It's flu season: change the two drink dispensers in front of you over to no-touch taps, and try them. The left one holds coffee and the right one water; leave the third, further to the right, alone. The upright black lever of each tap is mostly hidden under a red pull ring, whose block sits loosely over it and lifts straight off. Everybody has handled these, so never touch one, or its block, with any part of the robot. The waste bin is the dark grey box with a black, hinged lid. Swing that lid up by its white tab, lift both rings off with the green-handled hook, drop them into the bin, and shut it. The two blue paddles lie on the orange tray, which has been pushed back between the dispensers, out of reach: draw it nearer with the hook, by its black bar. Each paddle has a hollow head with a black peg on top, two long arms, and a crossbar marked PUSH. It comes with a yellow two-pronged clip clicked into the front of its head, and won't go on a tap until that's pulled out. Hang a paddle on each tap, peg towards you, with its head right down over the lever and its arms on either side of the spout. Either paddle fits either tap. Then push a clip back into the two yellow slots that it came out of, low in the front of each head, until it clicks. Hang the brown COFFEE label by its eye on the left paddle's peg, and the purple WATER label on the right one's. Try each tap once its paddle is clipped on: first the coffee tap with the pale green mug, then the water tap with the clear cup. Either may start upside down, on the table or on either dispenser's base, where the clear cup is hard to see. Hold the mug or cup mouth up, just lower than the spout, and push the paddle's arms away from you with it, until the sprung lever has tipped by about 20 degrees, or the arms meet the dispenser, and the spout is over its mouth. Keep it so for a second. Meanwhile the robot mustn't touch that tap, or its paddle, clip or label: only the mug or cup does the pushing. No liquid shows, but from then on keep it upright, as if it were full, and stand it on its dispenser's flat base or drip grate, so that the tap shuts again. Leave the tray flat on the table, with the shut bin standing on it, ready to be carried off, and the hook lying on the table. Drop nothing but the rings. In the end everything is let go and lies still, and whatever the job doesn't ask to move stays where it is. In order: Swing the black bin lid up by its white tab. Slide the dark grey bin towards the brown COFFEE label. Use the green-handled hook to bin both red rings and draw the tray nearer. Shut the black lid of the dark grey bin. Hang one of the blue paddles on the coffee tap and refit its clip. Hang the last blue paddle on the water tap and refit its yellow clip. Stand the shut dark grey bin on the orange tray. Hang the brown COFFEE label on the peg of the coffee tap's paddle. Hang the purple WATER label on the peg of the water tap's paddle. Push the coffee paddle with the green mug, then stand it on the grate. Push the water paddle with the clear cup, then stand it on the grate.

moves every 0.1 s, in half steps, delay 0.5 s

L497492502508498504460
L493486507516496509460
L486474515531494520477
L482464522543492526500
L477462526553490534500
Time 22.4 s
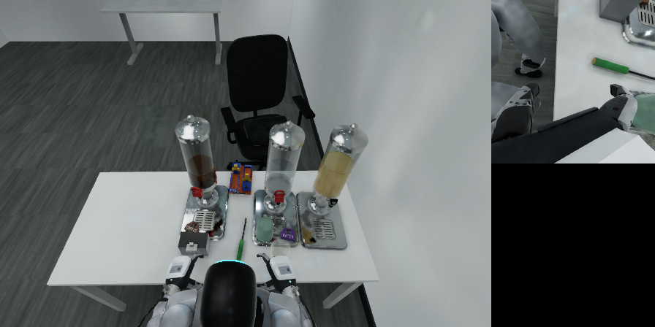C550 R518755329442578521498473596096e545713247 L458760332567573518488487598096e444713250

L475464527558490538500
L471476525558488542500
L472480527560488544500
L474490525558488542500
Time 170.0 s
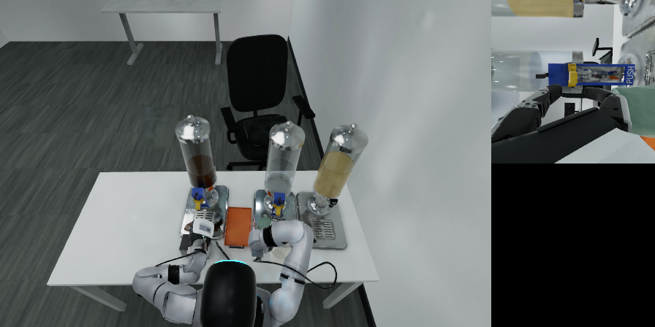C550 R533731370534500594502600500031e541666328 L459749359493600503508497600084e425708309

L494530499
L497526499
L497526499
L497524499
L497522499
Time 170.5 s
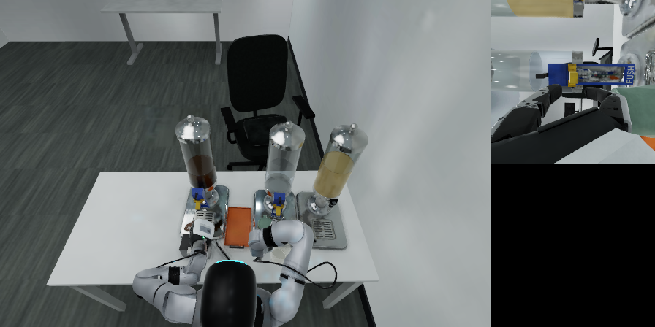C550 R533731370534500594502600500031e541666328 L459752359493600504509497600084e425709308

L499516498
L499516498
L497518499
L499516498
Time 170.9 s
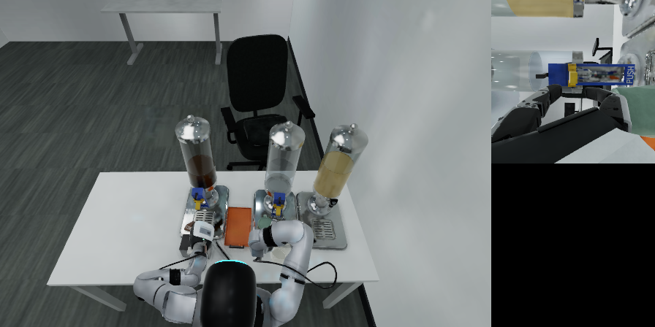C550 R533731370534500594502600500031e541666328 L459756359493600504509497600084e426711307

L499510498
L501506497
L499506498
L499504498
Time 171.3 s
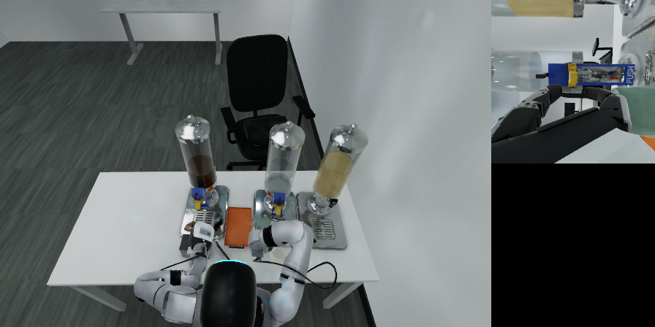C550 R533731370534500594502600500031e541666328 L459758359493600504509496600084e426712306

L499504498
hold
hold
hold
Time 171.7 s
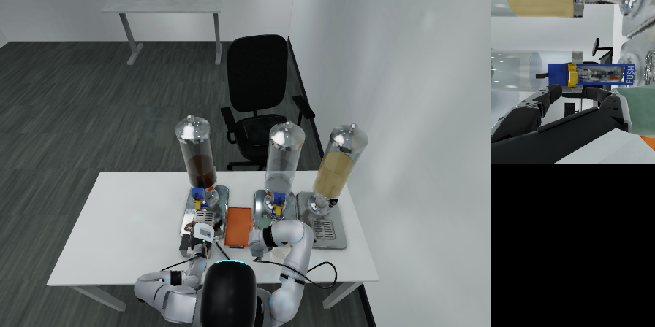C550 R533731370534500594502600500031e541666328 L459759359493600504509497600084e426712306

hold
R497496502496504505515 L500500500501498502460
R495492506494510512515 L500500500501498502460
R488486508485516525510 L500498500501500502460
R487482509482518534505 L499498503501502502460
R485482506475516544500 L499498503500500500460
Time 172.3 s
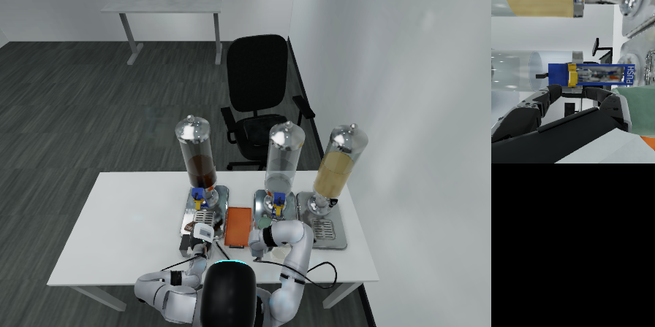C550 R533731370534500594502600500031e541666328 L458760359493600503508497600084e426712306

R484486501471510549500 L498498501500500500460
R487488499470506552500 L498498501
R488490496470504552500
R487494495470504555500
